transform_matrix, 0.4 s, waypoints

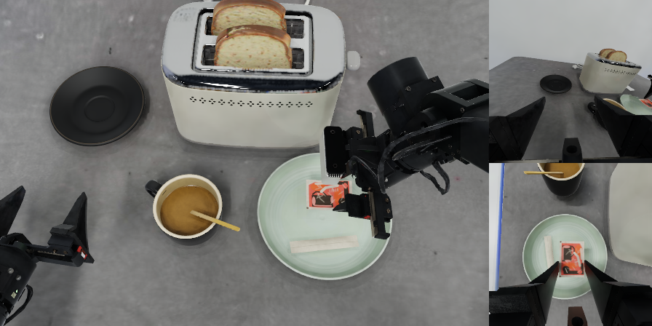R 272 -117 73, 2 42 -91, 100 1 3, 44. L 232 259 134, 95 -22 -21, -18 -96 19, 88. Camera -4 1 703, 45 2 -89, 2 -100 -1
right matrix: -0.016 1.000 0.022 0.272 0.909 0.005 0.416 -0.117 0.416 0.026 -0.909 0.073; gripper: 0.044
left matrix: 0.249 -0.180 0.952 0.232 0.147 -0.964 -0.220 0.259 0.957 0.194 -0.214 0.134; gripper: 0.088

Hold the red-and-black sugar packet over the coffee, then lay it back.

right matrix: -0.365 0.908 0.207 0.264 0.926 0.332 0.179 -0.045 0.094 0.257 -0.962 0.146; gripper: 0.000
left matrix: 0.249 -0.179 0.952 0.232 0.147 -0.964 -0.220 0.259 0.957 0.194 -0.214 0.134
